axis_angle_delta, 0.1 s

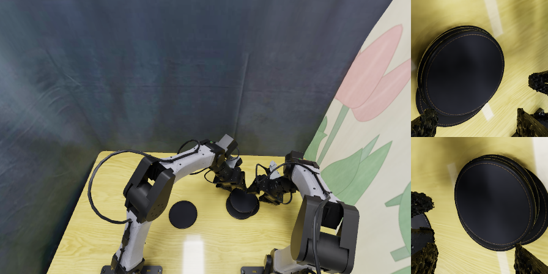R 256 -201 91, 16 54 -83, -22 -80 -56, 63. L 284 -135 87, -16 -54 -82, -28 -78 57, 64. Camera -116 -5 816, 68 -1 -74, 0 -100 1

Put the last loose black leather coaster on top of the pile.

right position: -0.8 2.7 -0.4; rotation: -0.74 0.22 0.63 6.2; gripper: 6.4
left position: -1.4 7.9 1.0; rotation: 0.56 0.00 0.83 8.8; gripper: 6.0
